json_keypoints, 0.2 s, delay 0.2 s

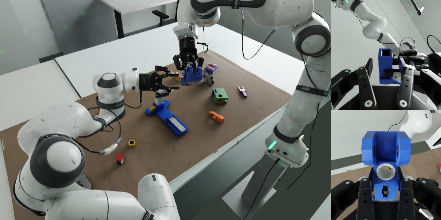R 326 28 368, -65 44 -62, 38 89 24, 37. L 365 60 338, -55 -84 -2, 65 -44 62, 55. Camera -175 522 868, 57 -42 -70, -59 -81 0
{"right": {"points": [403.6, -25.4, 443.0, 315.0, 2.0, 361.6, 336.8, 53.0, 375.1]}, "left": {"points": [430.9, 160.9, 341.3, 389.6, 44.0, 361.6, 341.2, 76.8, 315.1]}}

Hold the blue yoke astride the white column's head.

{"right": {"points": [400.2, -27.8, 444.7, 319.1, 16.4, 367.5, 327.0, 34.2, 372.0]}, "left": {"points": [430.9, 161.0, 341.1, 389.7, 44.0, 361.6, 341.3, 76.7, 315.1]}}
